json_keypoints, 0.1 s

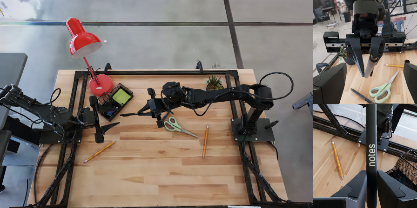R 21 78 223, -16 91 -38, 94 26 21, 9. L -17 174 287, 22 -97 -8, -96 -20 -21, 51. Camera -305 23 1026, 42 -2 -91, -2 -100 1
{"right": {"points": [40.2, -30.8, 268.8, 6.9, 74.5, 219.5, 34.2, 82.0, 225.7]}, "left": {"points": [-43.9, 290.9, 297.2, -51.4, 167.2, 279.7, 16.4, 181.2, 294.9]}}

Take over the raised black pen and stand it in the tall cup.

{"right": {"points": [36.8, -33.0, 273.9, 7.7, 76.1, 232.0, 26.6, 80.9, 236.2]}, "left": {"points": [-47.3, 285.9, 299.4, -49.9, 161.5, 287.0, 17.0, 178.7, 300.7]}}
